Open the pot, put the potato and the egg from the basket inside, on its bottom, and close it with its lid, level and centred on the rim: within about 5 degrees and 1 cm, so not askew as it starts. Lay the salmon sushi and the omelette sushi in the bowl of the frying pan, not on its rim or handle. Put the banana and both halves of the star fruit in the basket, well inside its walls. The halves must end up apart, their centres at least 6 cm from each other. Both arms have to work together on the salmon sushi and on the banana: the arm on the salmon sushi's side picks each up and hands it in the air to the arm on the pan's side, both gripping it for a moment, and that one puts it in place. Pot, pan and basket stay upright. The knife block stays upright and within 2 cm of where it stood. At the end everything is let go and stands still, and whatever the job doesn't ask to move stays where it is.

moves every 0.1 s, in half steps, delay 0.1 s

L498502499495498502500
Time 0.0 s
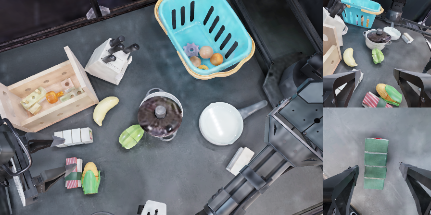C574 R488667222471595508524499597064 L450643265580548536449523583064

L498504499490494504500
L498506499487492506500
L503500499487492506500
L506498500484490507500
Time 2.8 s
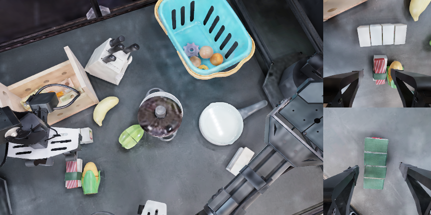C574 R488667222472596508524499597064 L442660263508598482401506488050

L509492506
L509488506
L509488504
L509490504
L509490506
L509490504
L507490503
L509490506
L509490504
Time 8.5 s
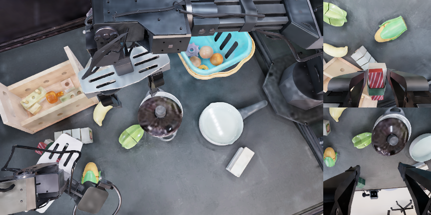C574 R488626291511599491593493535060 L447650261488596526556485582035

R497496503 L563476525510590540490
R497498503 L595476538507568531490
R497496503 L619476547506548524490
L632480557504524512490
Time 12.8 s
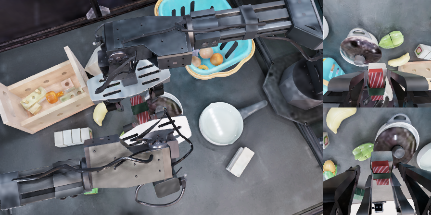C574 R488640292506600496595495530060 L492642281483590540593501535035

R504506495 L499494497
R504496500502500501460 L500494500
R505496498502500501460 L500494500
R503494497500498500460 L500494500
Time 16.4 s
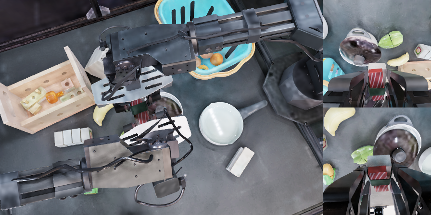C574 R488642292505600498595496530038 L492642281483590540593502536036

R505496493 L501496498500500500522
R504496495 L500496500501500498505
R504494495 L501496498
R505494493 L501496498
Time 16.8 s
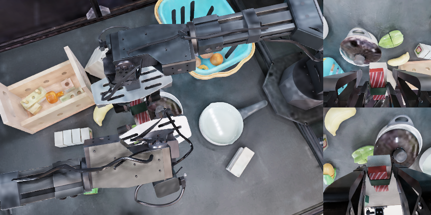C574 R488642292504600498595497530038 L492642281483590541594501535059

R506496496 L499496497
R506496496 L503476488
R506494496 L504456478
R507496494 L505438465498500499500
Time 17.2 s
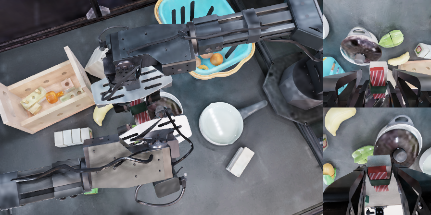C574 R488642292504600498595497530038 L492640281483590541593501536059

R507496494 L503432460496504500500
R520494510500494500490 L472448452491512501500
R536494527502492501490 L438464450488518504500
R571498537504462500490 L428484454488518504505
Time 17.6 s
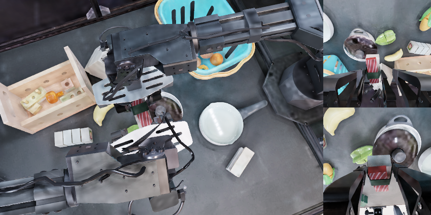C574 R490643293505600498595496532038 L490630275484591539595503532059

R598504541510432497490 L435504459489516506505
R613512525514408493490 L460508476491508505500
R615516509515398489490 L484506487495504502500
R615520492515392484490 L494508493
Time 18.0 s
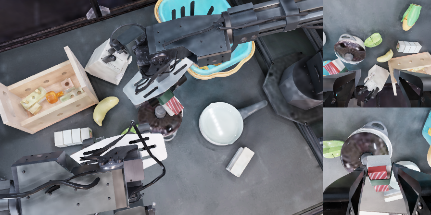C574 R505644299507600506573491568038 L481628270487593536597505524064

R612522484514390482490 L495510496
R609524481511392477490 L495510496
R606526477510394474490 L495510496
R592530470510410476490 L495510496
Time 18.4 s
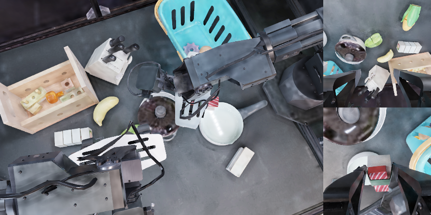C574 R525648296511597520503480598038 L481628270487593535597504524064

R576530461507424477490 L495508496
R553544459505448483490 L495510496
R537558461503466488490 L495508496
R528582483503482493490 L495510496
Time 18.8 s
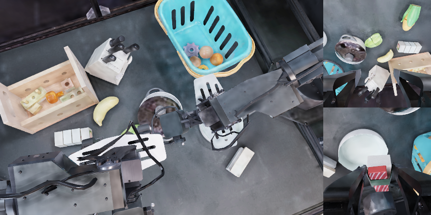C574 R533652289511596526469479593038 L481628270487593535597504524064

R527600508502490494490 L493510495
R527596524505496493490 L495510496
R529584529506500491490 L495508496
R519548518503500493490 L495510496
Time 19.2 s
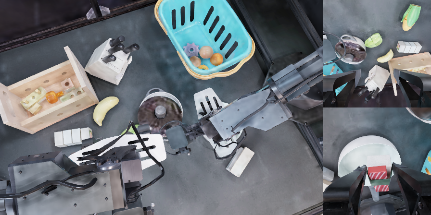C574 R536668289512595527463479590038 L481628270487593535597504524064

R509518506501500498490 L495510496
R507506503501498498514 L493510497
R507506503501498498512 L493510495
R510506502501498498510 L495508496
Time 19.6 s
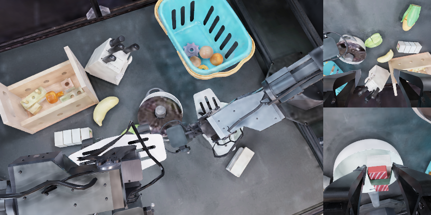C574 R536670290512596527463479591049 L481628270487593535597504524064

R510506502 L495508496
R509506504 L495510496
R509506504 L495510496
R509506504 L495510496
R511506504 L495508496
R511506504 L493512495
R510504502 L495510496
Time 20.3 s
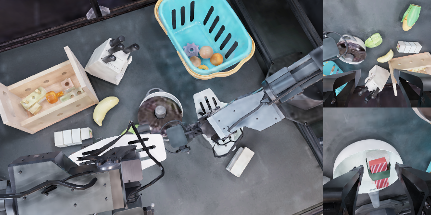C574 R536670290511596527463479591049 L481628270487593535597504524064

R507504503 L493512495
R507504503 L493510495
R507504503 L495510496
R507504503 L495508496
R507504503 L494508498
R507504503 L495508496
R508504501 L495510496
R508504501 L495510496
R507504503 L495510496
R508504501 L495510496
R507504503 L495508496
R508504501 L495508496
R507504503 L495508496
R507504503 L495508496
R507504503 L495508496
R504502500 L495508496
R506502500 L497508497
R506502502 L495508496
R506502502 L497506497
R506502500 L497508497
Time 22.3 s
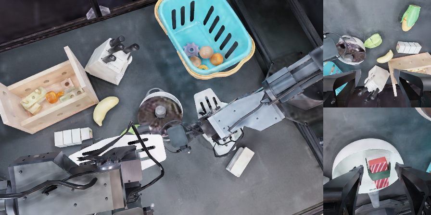C574 R537670290512595527463479591049 L481628270487593535597505524064

R506502502 L497506497
R509482499 L499506497
R510462496 L497506497
R514424497498500499500 L499506497
R514394497494500504500 L498506499
R517376517486500509500 L498504499
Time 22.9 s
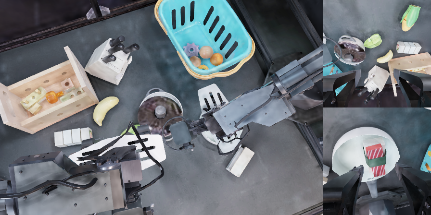C574 R539660291512595527464479591049 L481628270487593535597505524064

R519372538478500513500 L497508497
R512394572474504516500 L497506497
R503418596473506515500 L499504497
R496456613473508513500 L511512511492502499500
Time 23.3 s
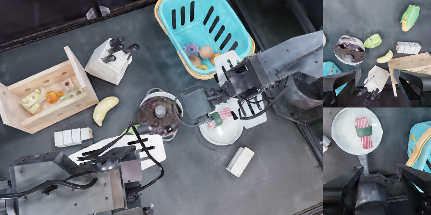C574 R541641299505599515464488592049 L481628270487593535597505524064

R494484618476508512500 L521520523483504495500
R491502619477508510500 L547532551466506489500
R488506618474506511500 L565544575455508482500
R486510621474506511505 L575550588447510477500
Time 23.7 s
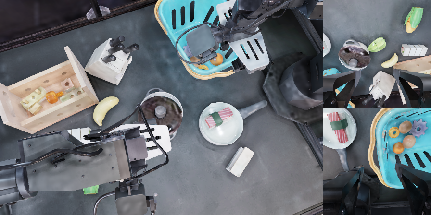C574 R540637323496600498466501594049 L487632276494598519599503516064

R480512626472506510505 L581552588444510473500
R475518611476508512500 L567558570452508481500
R477530592478508511500 L551564550461506491500
R478540551484504507500 L531564519473504504500
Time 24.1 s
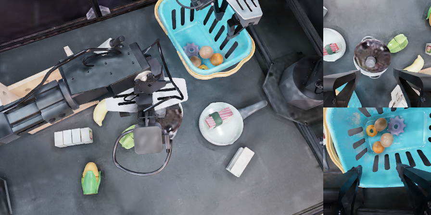C574 R538639341490598485469511594054 L497640290505600494599496511064

R483544521490502503500 L516560502480502512500
R486528503495500502500 L510546497489502511500
R491514494 L509538499492500510500
R497506492 L504526500493500506500
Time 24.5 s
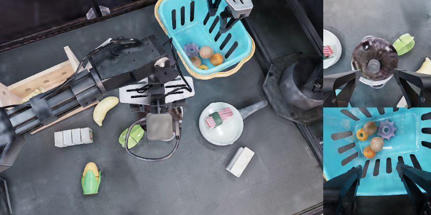C574 R536644347487598482470514595054 L500651292498599483600504509064

R499508491 L501516498496500505500
R499506491 L501508498497500501460
R497506490 L503504499498498499460
R497508490 L503502499498498499460
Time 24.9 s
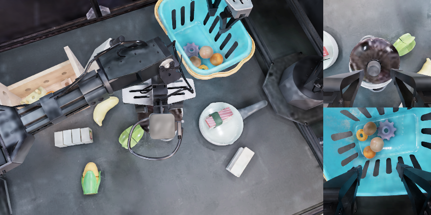C574 R536644347487598482470514594054 L499652292496598482599506508041

R498508493 L501504496497500501469
R498506493 L501502498497500501476
R498508493 L501504498498500499476
R497506490 L503502499498498499476
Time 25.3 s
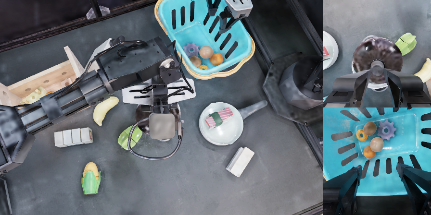C574 R536644347487598482470514594054 L499652292496598482599506508026

R499508491
R497506490 L501504496
R499506491
R498506493
R498506493 L501504498
R498506493
R497506490
R499508491 L501504496
R498508493 L501502496
R500506496
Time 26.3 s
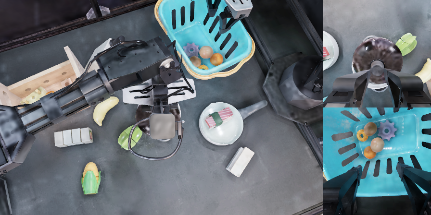C574 R536644346487597481470514594054 L500652292496598481599505509026

R500506496
R498506493
R498504495
R498506495
R500506496
R498506495
R498506495
R498506493
R498506495
R498506493
R500504496
R500504496
R500504496
R498504495
R498504493
R500504496
R499504497
R497526492499500502500 L497482501
R498546488501502503500 L500460500
R495582481503506503500 L493442495516500498490
R492608476506508502500 L488428493528500494490
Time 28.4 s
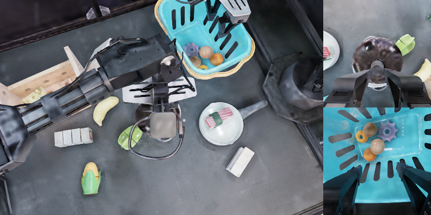C574 R535651345486597482471513595054 L499650292495598482599507510026

R490608477506506502500 L472426472532502491490
R488598476 L458434453529504492490
R496584477498502499500 L434460437519504495490
R501572477497502497500 L417480426510502497490
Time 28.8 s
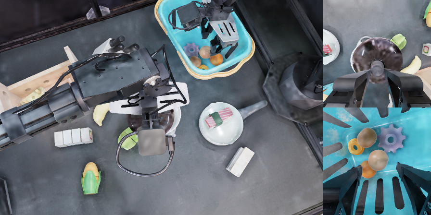C574 R534667342484598485474510596054 L494642287498600497599502511026

R496538488 L401492413
R493512497500500500500 L391500407
R495500502501500503460 L386504401
R495500502501502503460 L386506401
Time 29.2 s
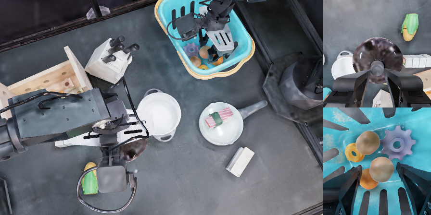C574 R534673340485598485474511596047 L477641273499600500599501511026

R496500500499500502461 L391510405
R498500499500500500466 L398510415
R498500499500500500466 L418514431
R498500499500500500466 L435518446500504504490
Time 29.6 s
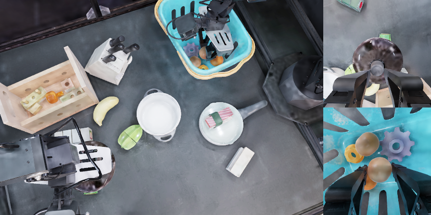C574 R533673340484598485474511596035 L459641257500600500599500511026

L464514473
L485506490499502502490
L494504498
L493506497
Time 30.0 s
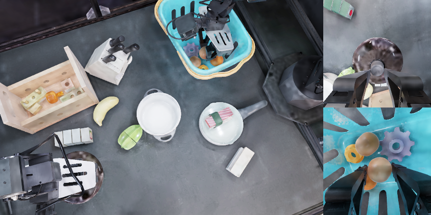C574 R533673340484598485474511596035 L454642252500600500599500510026

L494508500
L494508498
L492508499
L493508497
L494508498
L493508497
L493508497
L494508498
L493508497
L493508497
L494508498
L492508499
L494508498
L493508497
L494508498
L494508498
L494508498
L492508499
L493508497
L494508498
L494506498
L496506499
L494508498
R505480504 L494508498
R505460509 L496506499
R511420515 L496506499
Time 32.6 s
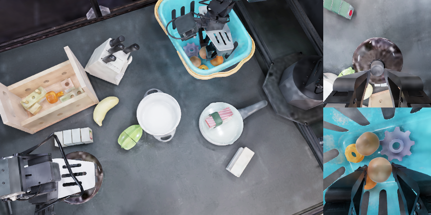C574 R533672340485598484474511596035 L454642252500600500599500510026

R516390524 L496504500
R519368527 L496506499
R521360523 L496504499
R504374500502502505490 L496504499
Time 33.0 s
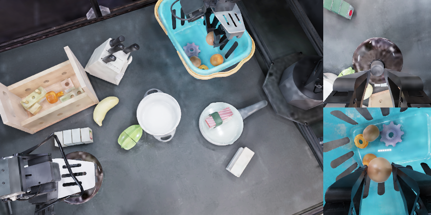C574 R536654343485598484473511596035 L454642252500600500599500510026

R490392477504500506490 L496506499
R465428437504498510490 L496504499
R445454405506494511490 L496506499
R428476388507492514490 L496506499
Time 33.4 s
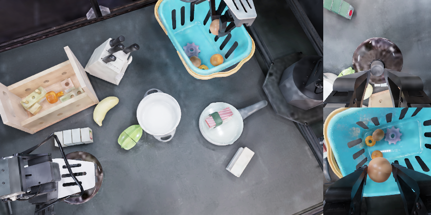C574 R532637334481597487474508596035 L454642252500600500599500510026

R424488382507492516490 L496506499
R422492383507494516490 L496506499
R420494382507494516490 L496506499
R419508384507494514490 L496504499
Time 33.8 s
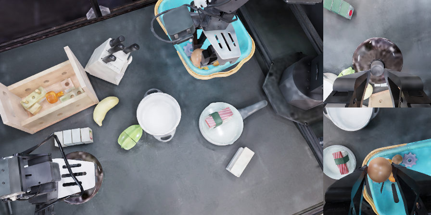C574 R519636313474596490471503596035 L454642252500600500599500510026

R418518388507494514490 L496504499
R419548406506494513490 L496506499
R421574423504496510490 L496504499
R430602453503498508490 L496506499
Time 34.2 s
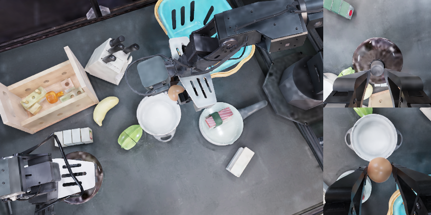C574 R505644294469595492468498595035 L454642252500600500599500510026

R439616474 L496504499
R451614487 L494506500
R462606492 L496504499
R472578493 L496504499
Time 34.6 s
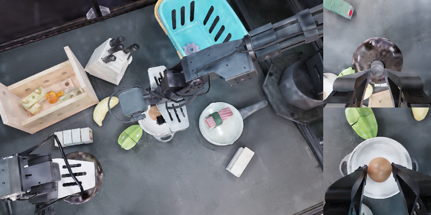C574 R496662290467594492467496594035 L454642252500600500599500510026

R478552491 L496504500
R489526496 L496506499
R494506500 L496504499
R497498503499500502514 L496506499
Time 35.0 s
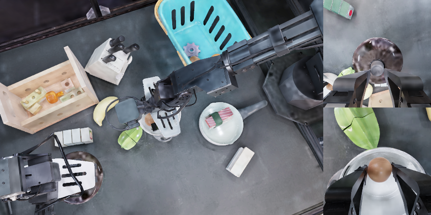C574 R494672289468594493467496594035 L454642252500600500599500510026

R499496502499500502510 L494506498
R501496503499500502508 L496504499
R500494504 L496504499
R499494504 L496504500
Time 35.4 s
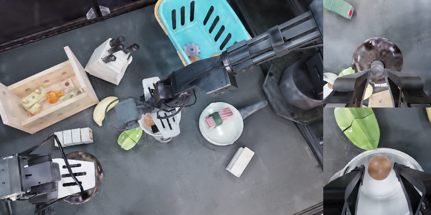C574 R493672289468594492468497595045 L454642252500600500599500510026

R499494502 L496506499
R509478506 L496504499
R514460508 L498504499
R523418511 L498504499
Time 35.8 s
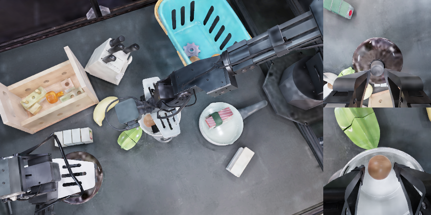C574 R494670289468594492467497594045 L454642252500600500599500510026

R533390513 L496504499
R545372522 L496504499
R550366531499498502500 L498504499
R557378557498492499500 L498504499
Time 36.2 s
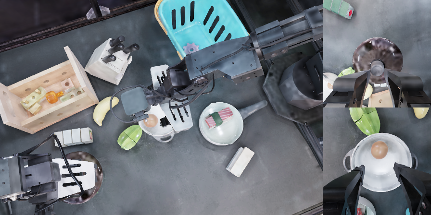C574 R501651291469595492466497594045 L454642252500600500599500510026

R561394580496488499500 L498504499
R561424606494484500500 L496504499
R562454619493482497500 L496506499
R566480627489480496500 L496504499
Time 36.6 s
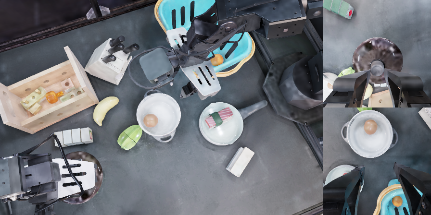C574 R510638304471595487456499590045 L454642252500600500599500510026

R568494626488478493500 L498504499
R568498626487478495505 L498504499
R568498622487478495505 L497504501
R560512610486480497500 L498504499
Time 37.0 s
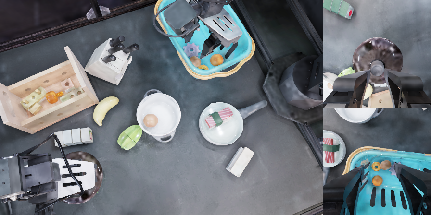C574 R523637329478595476439506579049 L454642252500600500599500510026

R549522599488480497500 L498504499
R531544562492486499500 L498504499
R515560532494492500500 L498504499
R505566498493494497500 L497504497
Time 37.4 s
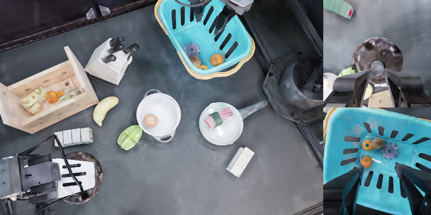C574 R529642342482594470432510573049 L454642252500600500599500510026

R506566481491498494500 L496504499
R503536486496500499500 L498504499
R500508494499500502500 L497504501
R500498496 L498504499
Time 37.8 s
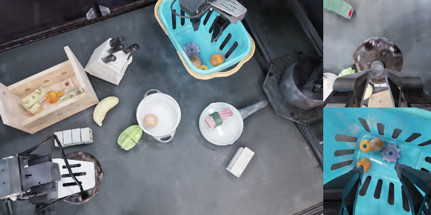C574 R529650342483593468431512572049 L454642252500600500599500510026

R501498496 L498504499
R501498496 L496504499
R501498496 L498504499
R502498494 L498504499
R502498494 L497504501
R502498494 L498504499
R502498494 L496504499
R503498497 L498504499
R501498496
R501498496 L498504499
R503498497 L498504499
R504498495 L498504499
R502498494 L498504499
R502498494 L498504499
R502498494 L498504499
R502498494 L498504499
R501498496 L497504501
R502498494 L496504499
R502498494 L496504499
R502498494 L498504499
R504498495 L498504499
R501498496 L498504499
R501498496 L498504499
R503498497 L496504499
R499514487500500500500 L498504499
R495530481501502498500 L498504499
R492560467502504494500 L496504499
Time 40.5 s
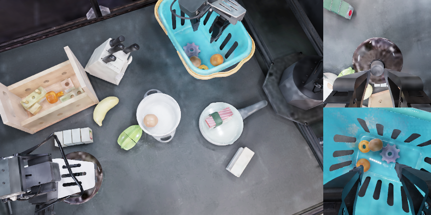C574 R528651341483593469431511572049 L454642252500600500599500510026

R492582460503506493500 L496504499
R494584461502504494500 L498504499
R496580466 L498504499
R503568471497502497500 L498504499
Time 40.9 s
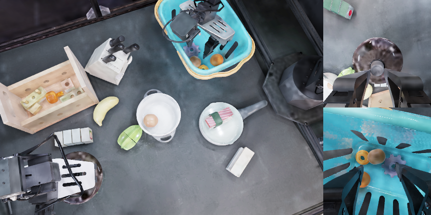C574 R525664336484595472433511574049 L454642252500600500599500510026

R509560471496500494500 L497504497
R507534483497500497500 L498504499
R501508496500500500500 L498504499
R503502497500500500460 L498504499
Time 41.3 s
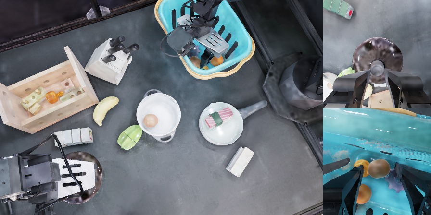C574 R525672333485595471434512574049 L454642252500600500599500510026

R505500498500500500460 L498504499
R505500498500500500466 L497504501
R505502498498500499467 L498504499
R506500496498500499467 L498504499
